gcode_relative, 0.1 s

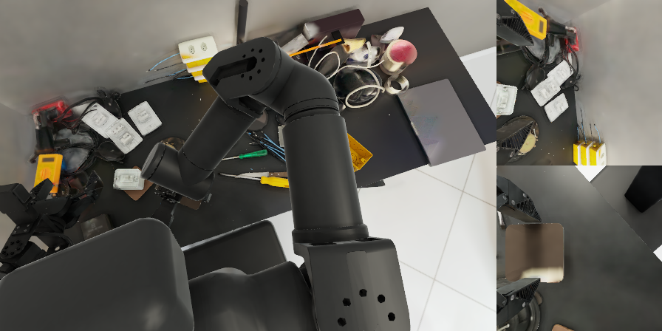R 282 -10 59, 1 1 -100, 64 77 1, 86. L 378 225 243, 83 -11 -55, -14 -99 0, 108. Camera 105 -143 887, 24 -8 -97, -31 -95 0

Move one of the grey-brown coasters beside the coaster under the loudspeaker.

T1 G91 G1 X-0.7 Y1.3 Z-12.9 A0.0 B-0.1 C0.4 S75.2
